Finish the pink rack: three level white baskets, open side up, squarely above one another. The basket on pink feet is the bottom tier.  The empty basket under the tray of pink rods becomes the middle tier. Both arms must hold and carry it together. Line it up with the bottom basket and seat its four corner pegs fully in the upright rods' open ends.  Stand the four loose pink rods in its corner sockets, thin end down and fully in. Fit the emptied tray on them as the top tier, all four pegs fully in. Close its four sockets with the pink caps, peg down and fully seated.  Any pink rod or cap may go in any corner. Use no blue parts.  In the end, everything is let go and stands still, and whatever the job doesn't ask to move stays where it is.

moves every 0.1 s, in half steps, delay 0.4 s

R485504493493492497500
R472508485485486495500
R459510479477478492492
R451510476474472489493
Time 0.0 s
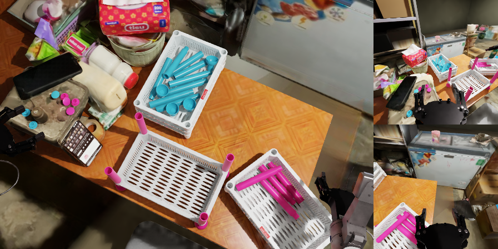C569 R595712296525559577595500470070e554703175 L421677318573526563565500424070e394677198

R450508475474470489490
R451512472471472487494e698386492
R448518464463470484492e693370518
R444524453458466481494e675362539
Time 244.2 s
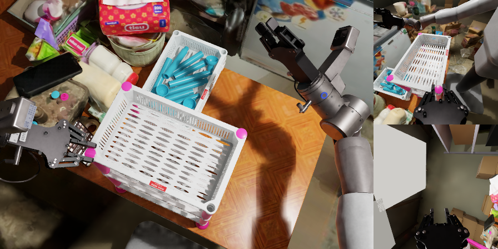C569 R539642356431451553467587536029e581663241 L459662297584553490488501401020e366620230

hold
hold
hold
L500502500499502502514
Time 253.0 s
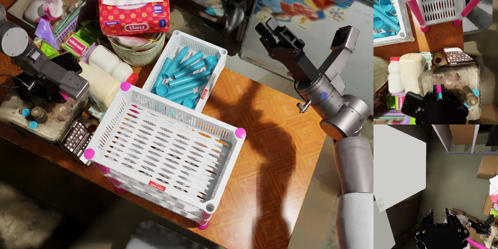C569 R539642356431451553467587536029e581663241 L424712348514599491449499414012e386613284

L501496498
hold
hold
hold
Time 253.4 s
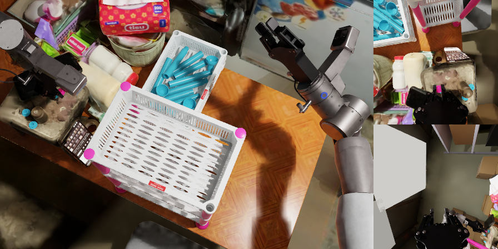C569 R539642356431451553467587536029e581663241 L424707348514599491448500414012e385612283

L500498500501498498490e495502496
L498496505504494495490e488508488
L494492513508486488490e477516479
L494488519510478483490e467526470
L498484525511472474490e462538463
L506484531512470468490e461552461
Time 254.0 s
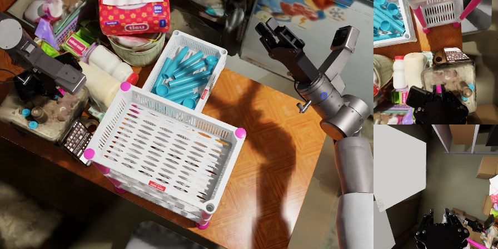C569 R539642356431451553467587536029e581663241 L424706348515599492450501414012e384613281

L518484534512468464490e462568461
L533484539512468457490e468584464
L557482543512468453490e478598471
L581480545509472449490e493610482
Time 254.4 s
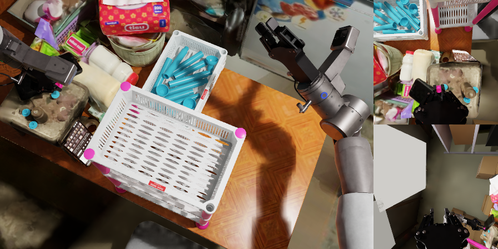C569 R539642356431451553467587536029e581663241 L423704352529596502465513407012e378619276

L604474542508478449490e509620495
L637468546506482443490e527652508
L688448551503484434490e551692523
L736422550502488426490e579732539
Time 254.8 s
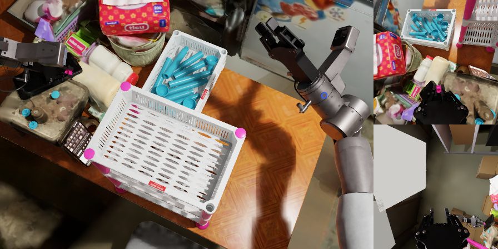C569 R539642356431451553467587536029e581663241 L431700361553583519492527404012e372632270

L699440536500494441490e573736528
L715426519498502445490e596766534
L707412502501510454490e617780532
L702382489504516462490e635786532
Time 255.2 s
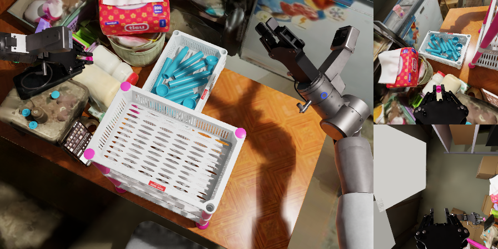C569 R539642356431451553467587536029e581663241 L447693368569566528508532405012e374632273

L693368474506518468490e652790528
L679364462508518473490e662792524
L661370449510520478490e671788519
L636380445508520482490e673784514
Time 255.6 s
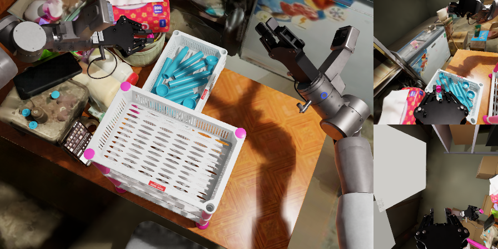C569 R539642356431451553467587536029e581663241 L487675372589537527518527406012e384634286

L609400448507516485490e670780508
L577424460506510492490e660776499
L545454472504506495490e646776491
L519478487e633776482
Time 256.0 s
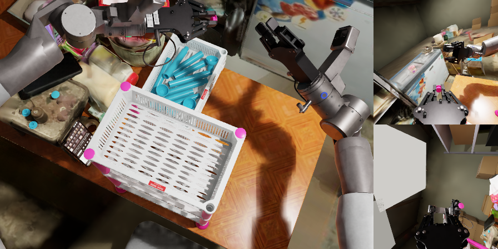C569 R539642356431451553467587536029e581663241 L521650365597519517511530405012e396633297

L506496496e627776480
L503496497e627776480
L503496497e627776480
L503498497e627776480
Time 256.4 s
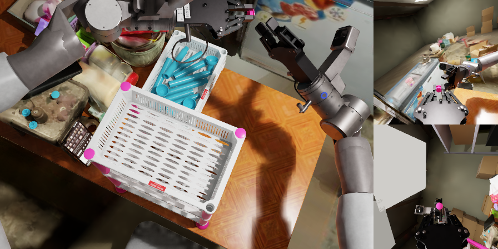C569 R539642356431451553467587536029e581663241 L534637359598513512507532406012e403633301

L503500497e627776480
L503500497e627776480
L503500497e627776480
L503500497e627776480
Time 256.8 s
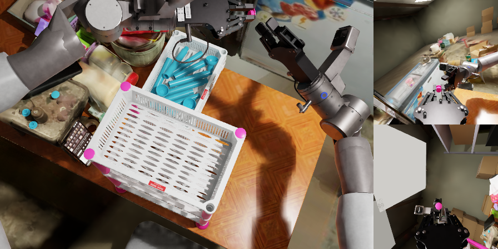C569 R539642356431451553467587536029e581663241 L534637358598513512507532406012e403633301

Le627776480
Le625778479
Le625778479
Le625778479
R490494507
R484488512
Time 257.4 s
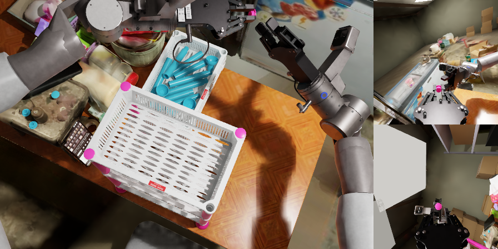C569 R539642356431451553467587536029e581663242 L534637358598513512507532406012e403633301

R481484513503500499500
R486486511
R489492510
R489494510
R489494510
R488494508
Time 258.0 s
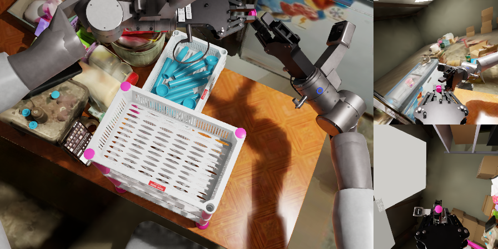C569 R536640358431451553467587537029e579662243 L534637358598513512507532406012e403633301

R493496506
R497498503
R497498503
R497500503500500500471
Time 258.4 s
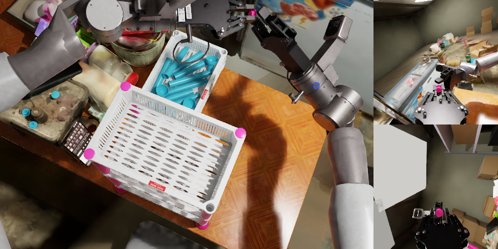C569 R534638360431451553467587537029e577661245 L534637358598513512507532406012e403633301

R499498502500500500471
R500500500500500500482
R500500500500500500481
R500500500500500500481
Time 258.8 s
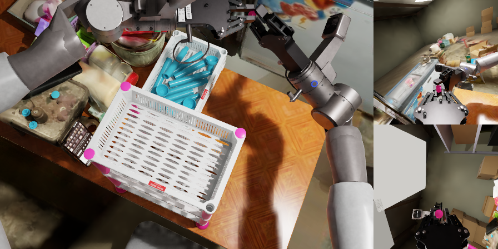C569 R534638360431451553467587537025e576660246 L534637358598513512507532406012e403633301

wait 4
L500500500500500500515
L500500500500500500515
L500500500500500500513
hold
hold
hold
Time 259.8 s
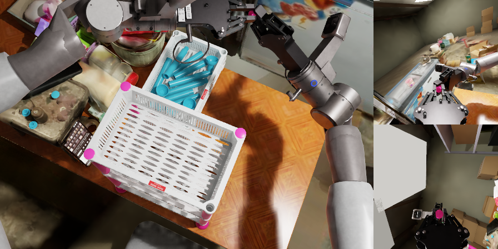C569 R534638361431451553467587537020e576660246 L534637358598513512507532406017e403633301

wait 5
R517510497
R536518494501500498490
R527520473509496484490
R510516454515490472490
R494512445519488467490
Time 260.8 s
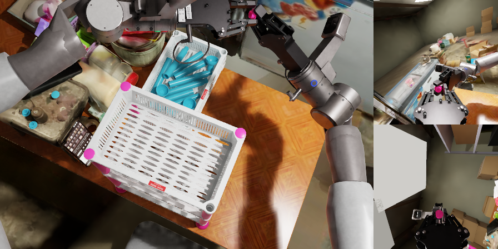C569 R534638360431451553466587537020e576660246 L534637358598513512507532406025e403633301

R488508444519488467490
R484508443519488467490
R487506442519486467490
R487508442519486467490
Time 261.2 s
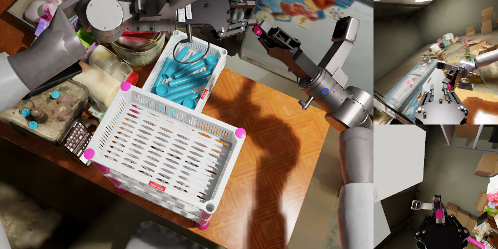C569 R536641353422456545476587542020e580657245 L534637358598513512507532406025e403633301

R486506443519488467490
R484506443520488470490
R485506441520486470490e530484476
R485508441519486467490
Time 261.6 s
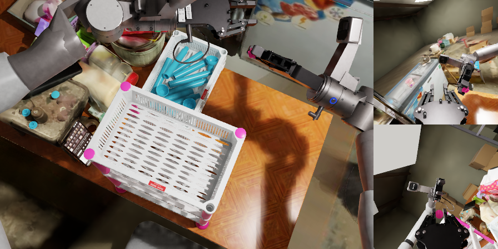C569 R532644341410471532491585552020e587653241 L534637358598513512507532406025e403633301

R487500442520486470490
R487500442521486468490
R484506443521488468490
R484504443521488468490
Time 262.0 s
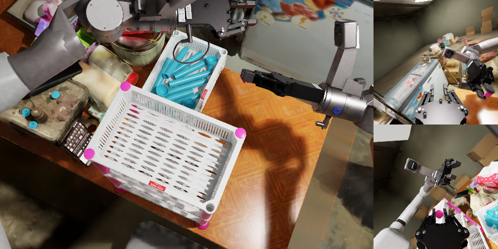C569 R528647330402490520505577563020e593649236 L534637358598513512507532406025e403633301

R485506441519486467490
R487506442521486468490
R486506443521486468490
R484506443521486468490
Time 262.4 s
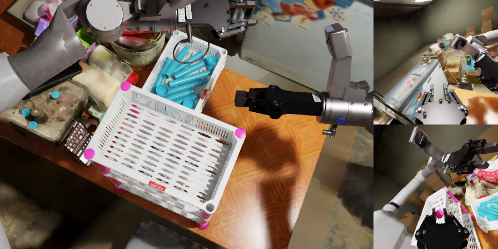C569 R525648318401511510515565574020e599644231 L534637358598513512507532406025e403633301

R484504443521486468490
R485506441519486467490
R485506441519486467490
R484506443521486468490
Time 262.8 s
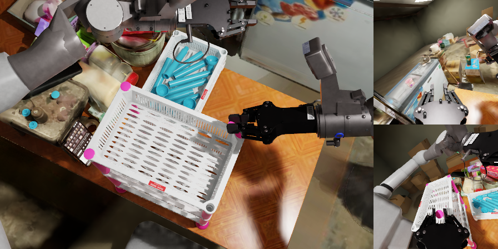C569 R521650306405533504520550584020e603637226 L534637358598513512507532406025e403633301

R484506443521486468490
R485506441519486467490
R484506443519486467490
R485506445520486470490
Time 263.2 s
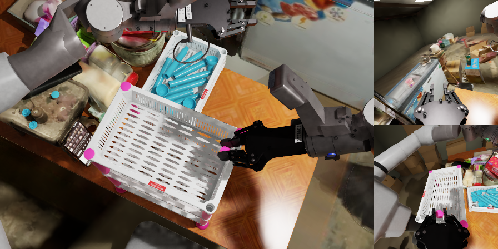C569 R518652295415553500521533592020e606631222 L534637358598513512507532406025e403633301

R486504452519488473490
R491502465513492480490
R494508475508494486490
R497516483507496490490e500478489
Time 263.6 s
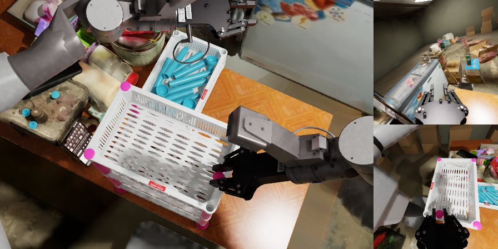C569 R515654283430571501518516597020e607625219 L534637358598513512507532406025e403633301

R498518486506496492490e500478489
R499512488505498494490
R498510490504498495490
R498510490502498495490
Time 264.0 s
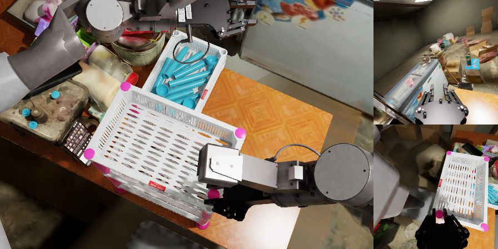C569 R513656276440580504513506599020e607620218 L534637358598513512507532406025e403633301

R499510493502498495490
R499510493502498495490
R498508495e498486495
R499504497e498486495
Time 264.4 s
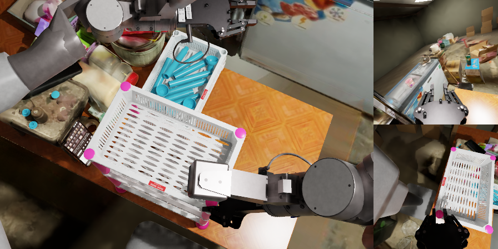C569 R512659274443582505512502599020e607618217 L534637358598513512507532406025e403633301

hold
hold
hold
hold
